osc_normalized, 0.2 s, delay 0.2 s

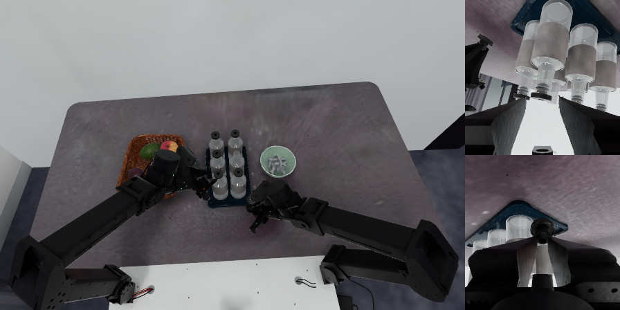R 207 -97 86, 40 52 -75, -73 68 9, 12. L 284 33 170, 36 -71 -60, 81 56 -18, 40. Camera -93 -15 920, 51 -3 -86, -9 -100 -1

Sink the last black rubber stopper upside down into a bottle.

[0.010, 0.067, 0.118, 0.184, -0.143, 0.042, 1.00, -0.030, 0.023, 0.024, -0.153, 0.131, 0.100, -0.28]
